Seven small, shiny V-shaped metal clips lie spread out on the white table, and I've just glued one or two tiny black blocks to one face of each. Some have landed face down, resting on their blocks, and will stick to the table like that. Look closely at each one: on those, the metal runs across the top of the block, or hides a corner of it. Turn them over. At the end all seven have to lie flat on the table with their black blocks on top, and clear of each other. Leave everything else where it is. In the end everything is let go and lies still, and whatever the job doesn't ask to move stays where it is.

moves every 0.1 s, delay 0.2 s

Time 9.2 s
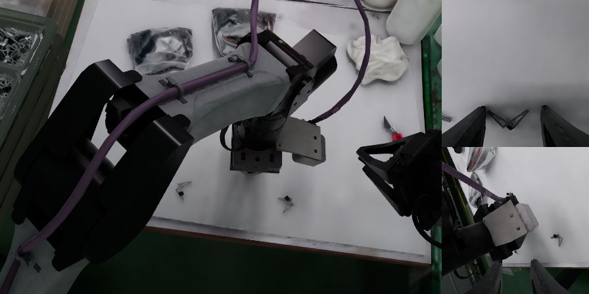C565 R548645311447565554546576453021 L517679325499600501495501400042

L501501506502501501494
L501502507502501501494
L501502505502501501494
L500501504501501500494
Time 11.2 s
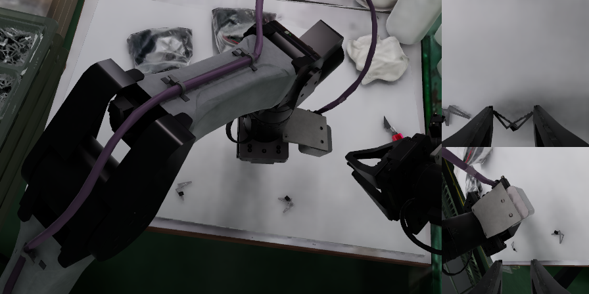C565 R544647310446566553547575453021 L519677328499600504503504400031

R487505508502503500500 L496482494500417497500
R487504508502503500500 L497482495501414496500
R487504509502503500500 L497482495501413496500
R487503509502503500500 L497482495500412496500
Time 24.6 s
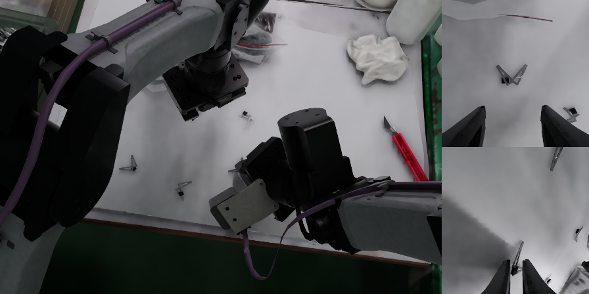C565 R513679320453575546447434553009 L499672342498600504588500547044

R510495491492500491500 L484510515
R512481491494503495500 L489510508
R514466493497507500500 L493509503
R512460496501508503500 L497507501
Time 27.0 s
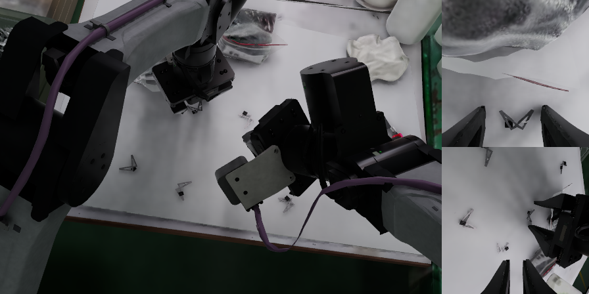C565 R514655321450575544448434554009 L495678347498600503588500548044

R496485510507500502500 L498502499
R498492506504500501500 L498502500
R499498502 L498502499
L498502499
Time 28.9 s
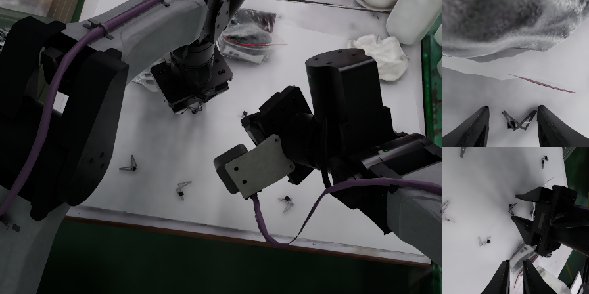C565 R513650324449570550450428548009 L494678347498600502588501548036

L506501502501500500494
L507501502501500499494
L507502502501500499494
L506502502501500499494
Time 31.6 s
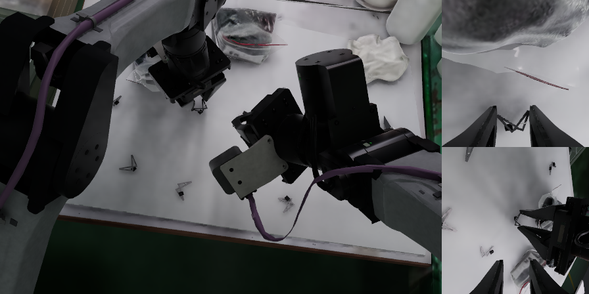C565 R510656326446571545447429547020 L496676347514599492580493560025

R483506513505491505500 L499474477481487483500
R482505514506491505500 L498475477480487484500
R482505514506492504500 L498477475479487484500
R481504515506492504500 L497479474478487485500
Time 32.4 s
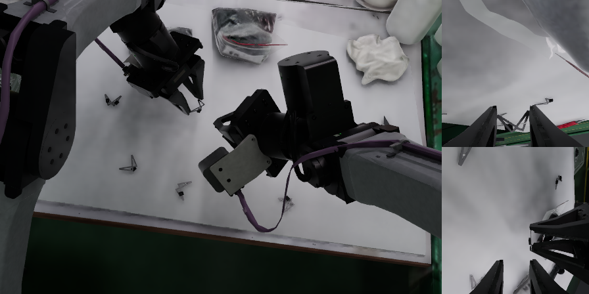C565 R505665330440569541445427542020 L496671342546585475560491580025

R484494511505496503500 L501485476486497496500
R486496511504497503500 L499485481490498497500
R486499510503497502500 L498485484491498498500
R486500510503497502500 L497486484492499499500
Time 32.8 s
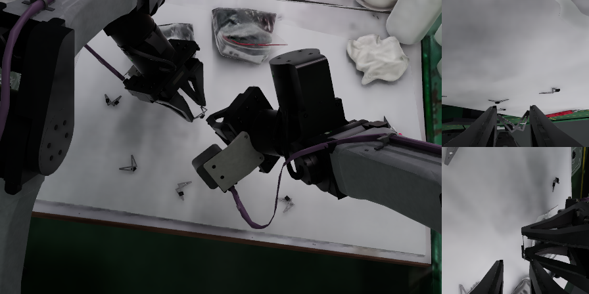C565 R502665332438567541445426539020 L497670339551580469557496582025

R487498510503498502500 L496486485493499499500
R489496509503498502500 L496486487494499500500
R491494509503499502500 L496487491496499500500
R492494508503499502500 L497487495
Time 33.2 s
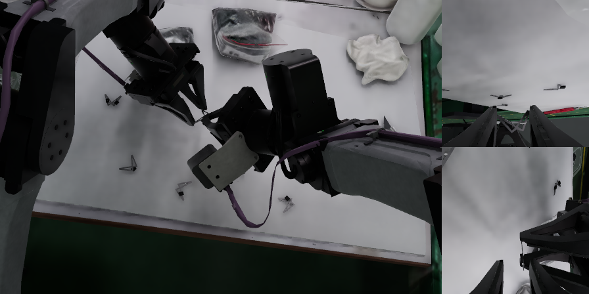C565 R501667332438567540445426538020 L497670337552578465556499583025

R492495508503499502500 L498489499
R492495507502499502500 L499490501
R493496506 L500492502
R496497504 L501495502
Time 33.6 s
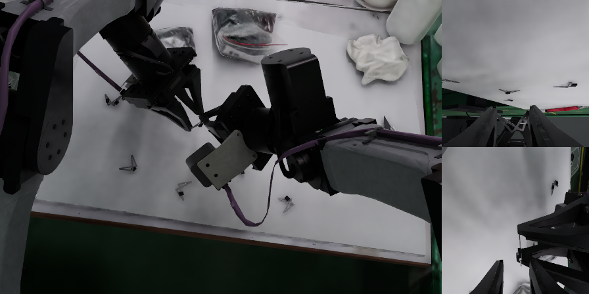C565 R500666333437566541445425537020 L496668335552577462556503583025

R498499501
hold
L500502501
hold
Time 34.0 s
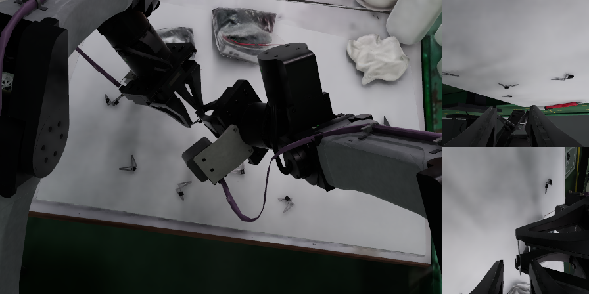C565 R499665335437565542446424536020 L496666335552577464556501583025

hold
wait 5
R500500501500500500495
R500499501500500500495
R500499501500500500494
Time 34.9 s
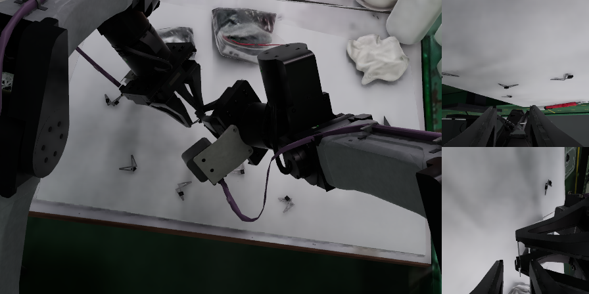C565 R499665334436565541446424536019 L496666335553577464556501583025

R500498501500500500494
R500499501500500500495
R500499501500500500495
R501500500500500500495
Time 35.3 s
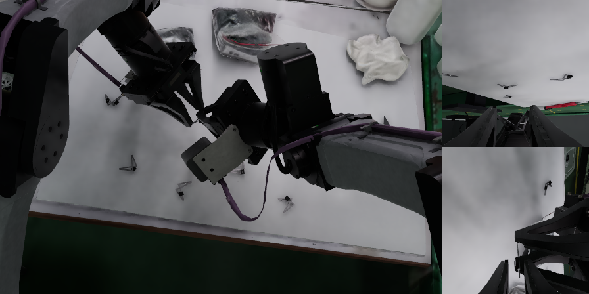C565 R498665335436565541446424536010 L496666335553577464556501583025

R501500500500500500495
hold
hold
L500501500500500500521
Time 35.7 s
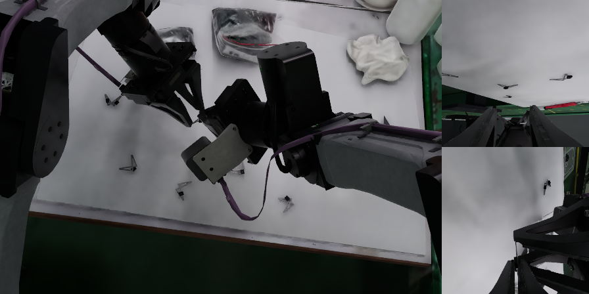C565 R498665335436565541446424536002 L496666335553577464556501583025

R501500500500500500507 L499500500500500500521
L495494503500500500513
L491489505
R501500500485515509500 L485485510502500503500
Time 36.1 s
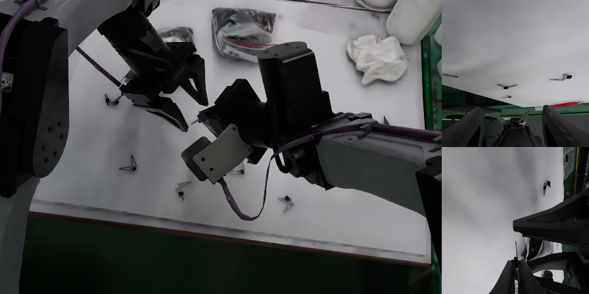C565 R498665335436565541446424536002 L496666336553577464556501583045

R500500500470530519500 L480484513504501507500
R500500500457543527500 L477487512505502510500
R501500500451549532500 L476489509505502511500
R501500500448553534500 L477494503505502512500
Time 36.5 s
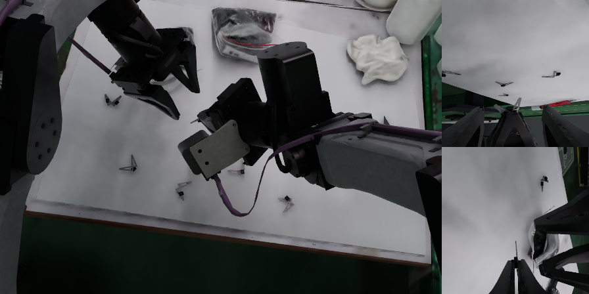C565 R498665335436564541460426554002 L492662339551580468554499584045

R501500500446555535500 L479495499506502512500
R500500500445555536500 L483495494508502512500
R501500501445556536500 L485493492510502512500
R501500501445556536500 L489495491511502512500
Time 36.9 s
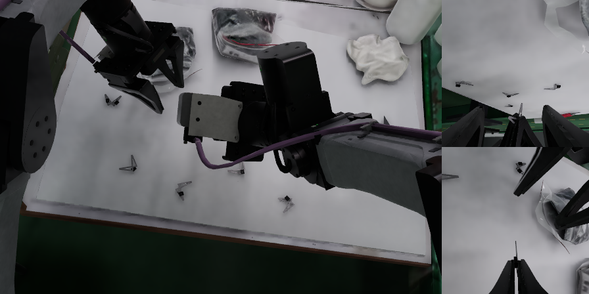C565 R498665335436564542516458589002 L486663340542585470555502583045

R501500500445556536500 L492497492512501512500
R501500500445556536500 L494501490512501512500
R501500500445556536500 L496503489513502512500
R501500500445556536500 L496504490513501511500
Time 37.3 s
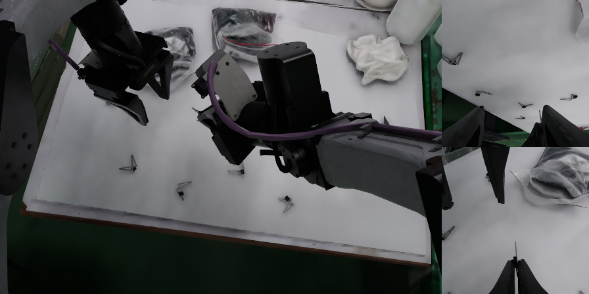C565 R498665335436564542566517573002 L482663335532591475556503583045

R501500501445556536500 L496504492514501511500
R500507501455545526500 L496504493514501511500
R498514501465534516500 L496505494514501512500
R497520502473525507500 L496505494514501512500
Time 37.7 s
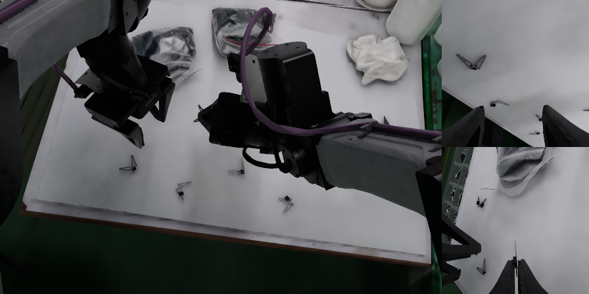C565 R498665335437565542575565511002 L480666327523595480557503582045

R495522503478521502500 L496506494514501511500
R497521504483517499500 L495506495514500511500
R499519504488514498500 L496504497513500510500
R502518503491512498500 L497502500512500508500
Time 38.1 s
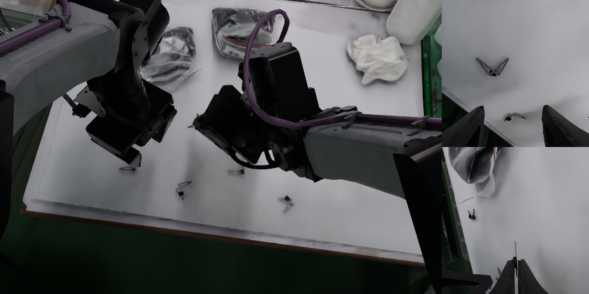C565 R496670335439570537565571473002 L479669321512599488558503581045

R503513503495509497500 L499499505510500506500
R502508503498506497500 L499499505509500505500
R502505504500504498500 L499499504508500505500
R501505504501502498500 L498500500508500505500
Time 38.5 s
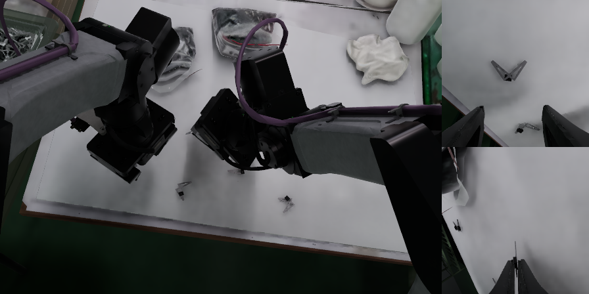C565 R496675335443574535562567459002 L478672318505600494559502581045

R501507504502502498500 L499499499508500505500
R501506505502502498500 L499499500508500505500
R501504505503501498500 L500497503507501504500
R501502505503501498500 L500496505507501503500
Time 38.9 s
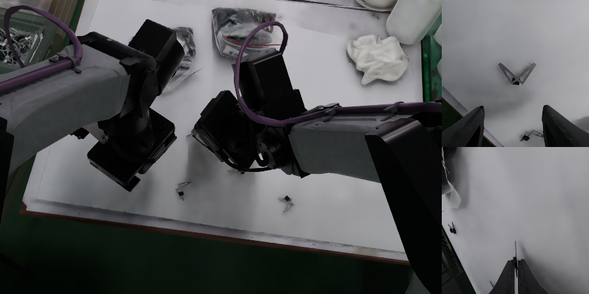C565 R496677334444575534562566457002 L477673316500600497558502581045

R501502505503501498500 L500495507506500502500
R501502505503501498500 L501495506505500502500
R501502504503501498500 L501495506505500501500
R502502504503501498500 L502495505505501501500
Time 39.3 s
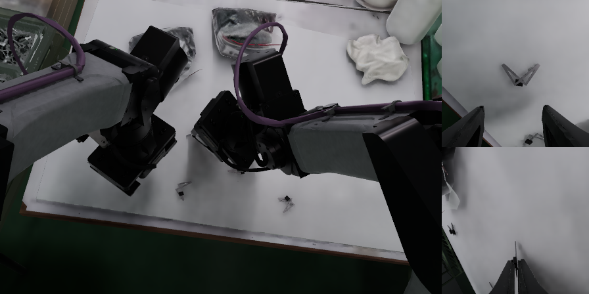C565 R496677335443575534562566457002 L476674316499600499558502581045

R502502503502501498500 L501495505504501501500
R502502501 L501497503
R502502499
R501502499
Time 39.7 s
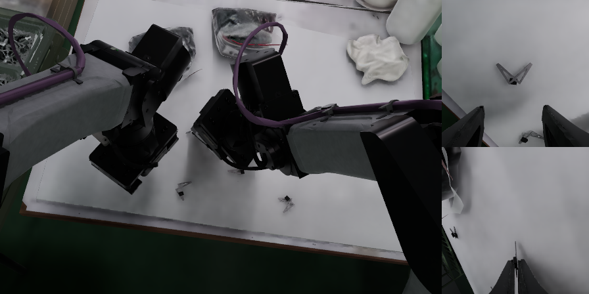C565 R496677336444575537562567458002 L477673317498600503559499581045

R501502498
R501502498
R501502498
R501502498
R501502498
R501502498
R501502498499500499514 L497500503
R502502498499500499509 L493501505
R504501496498500497500 L489502508
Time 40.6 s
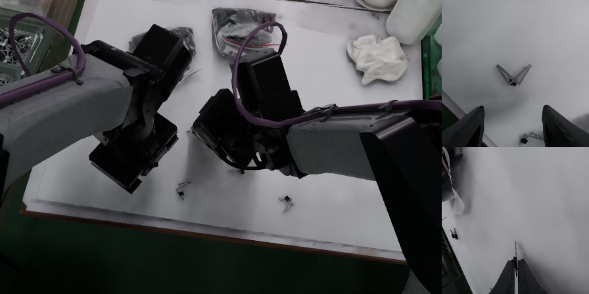C565 R496677336445575537562567459004 L477672317497600503559499581045

R505498495496499496500 L487503509
R507496493494499493500 L486505510500500500500
R510494491492500490500 L486506510
R516482485496497491500 L488508509
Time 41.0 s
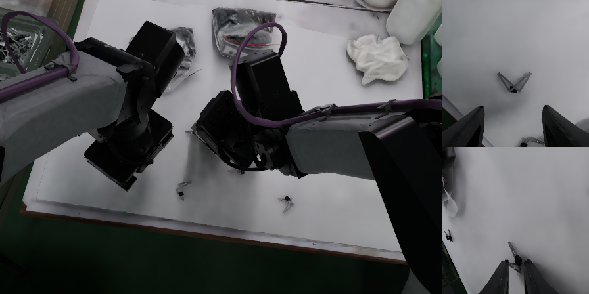C565 R497678336447577536564564458011 L475672318498600504558499581045

R520470479501494493500 L488511507
R518464480504493497500 L490512506
R511461478506495502500 L493513503
R506463475505498506500 L495513500
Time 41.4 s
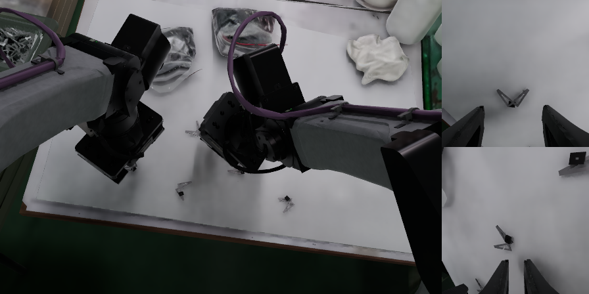C565 R500674331452582532571557458011 L472673321498600505558497581045

R503467474503500508500 L496513499
R498463474503502510500 L495514497
R494462475503503512500 L495515495497500501500
R493464473501503513500 L494515494496500501500
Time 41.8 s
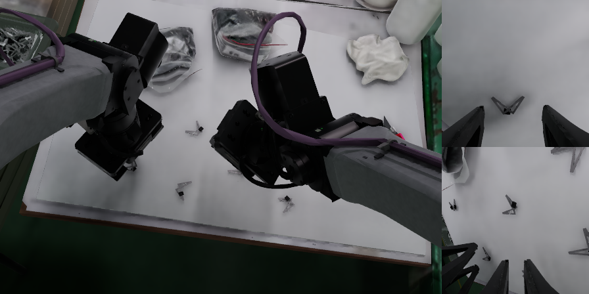C565 R504664324450579536571561464011 L472674323499600506558496581045

R495473481500502510500 L495513495496500501500
R495477485499502509500 L495513495496500501500
R495481485499502509500 L495512495497500501500
R495482483499502509500 L495512495497500501500
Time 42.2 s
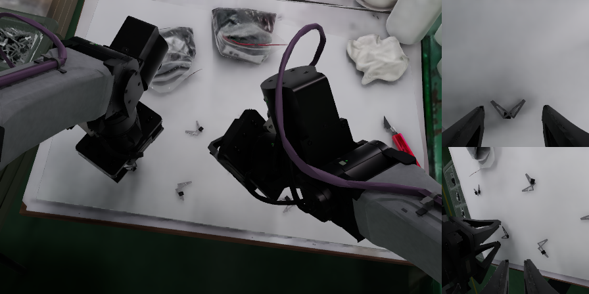C565 R503655318445573540564568465011 L472675322498600506558496581045

R496480485500501508500 L495512495497500501500
R495481489500501508500 L495511495497500501500
R496484491500501507500 L495511495496500501500
R497487490499501506500 L494511494496500501500
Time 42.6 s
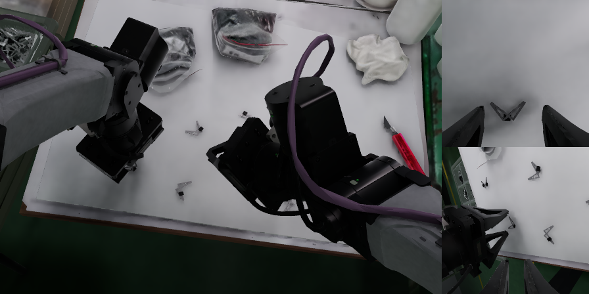C565 R502651314442569542560572465011 L472676323499600507558495581046

R497486490499501506500 L495510495497500501500
R497485491500501506500 L496506496
R497487493500501506500 L498504498
R498490495500501505500 L498504498
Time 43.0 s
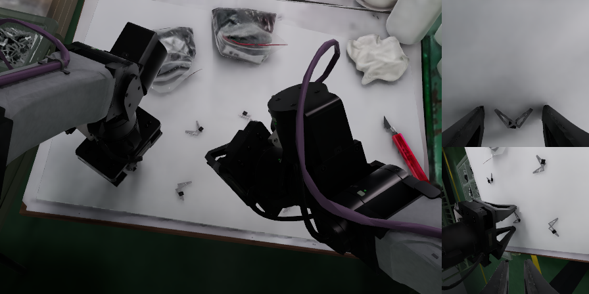C565 R501649312440568542558573465011 L471678322498600504558498581045

R498492496499500504500 L498504498
R498492497500500504500 L498504498
R498492497500500504500 L498504498
R498491498500500504500 L498504498
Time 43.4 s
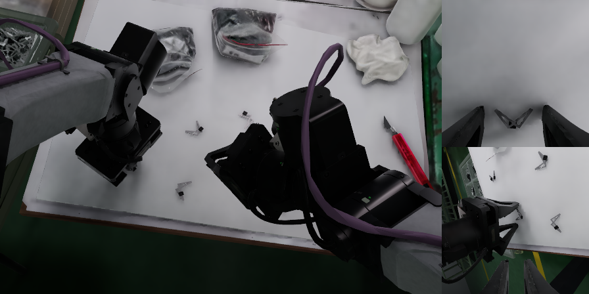C565 R501648311439567542557574464011 L471678322498600504558498581046

R497492498500500503500 L498504498
R498495499 L498504498
R498497499 L498504498
R499498500 L498504498
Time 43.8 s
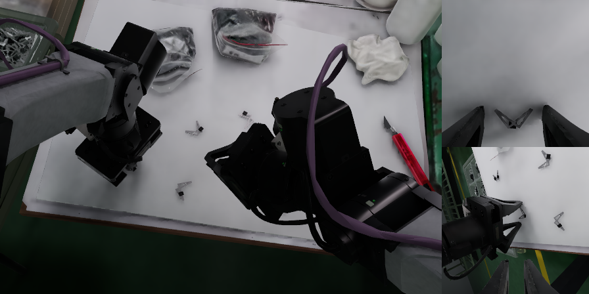C565 R501647310438566543555575464011 L471678322498600504558498581046

R499498500 L498504498
R499497501 L498504498
R499498501 L498504498
R499498501 L498503498
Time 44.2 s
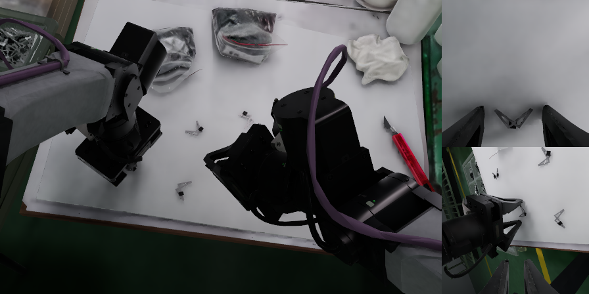C565 R501647310438566542555575463011 L471678322498600504558498581046

R499498501 L498504498
R499498501 L498504498
R499498501 L498504498
R500498502 L498504498
R500498502 L499503499499500500495
R500498502 L501504500499500500495
R500498502 L501504501499500500494
R500498502 L502503502499500500494
R500498502 L502503502500500500494
L502503503500500500494
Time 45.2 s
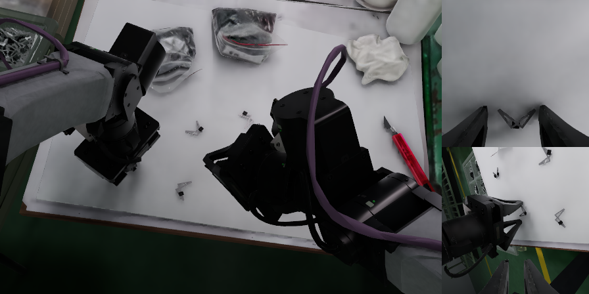C565 R501646310437566542555575464011 L470678321498600503558499581039

L503503504501500500494
L503503503501500500494
L503503504501500500494
L503503504501500500494
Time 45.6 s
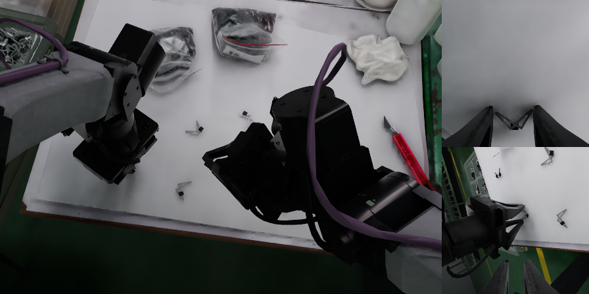C565 R501646310437566542555576464011 L470678320497600502559500581031

L503503504501500500494
L503503504501500500495
L503503504501500500495
L503503504501500500507
